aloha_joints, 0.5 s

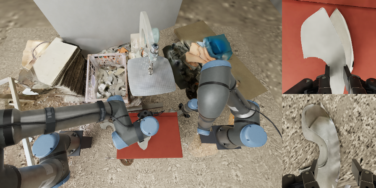R joints -21 -144 -149 22 87 135, 234 -345 72, 2 -5 -100, -92 -38 0, 57. L joints -160 -102 -114 -54 90 -75, 50 29 372, 0 0 -100, 8 -100 0, 23. Camera -2 76 1144, 38 -3 -93, -4 -100 2
[-2.787, -1.782, -1.987, -0.947, 1.571, -1.309, 0.26, -0.374, -2.521, -2.609, 0.379, 1.525, 2.361, 0.65]

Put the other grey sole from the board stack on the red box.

[-2.801, -1.906, -1.966, -0.844, 1.571, -1.333, 0.00, -0.372, -2.720, -2.532, 0.490, 1.516, 2.358, 0.64]
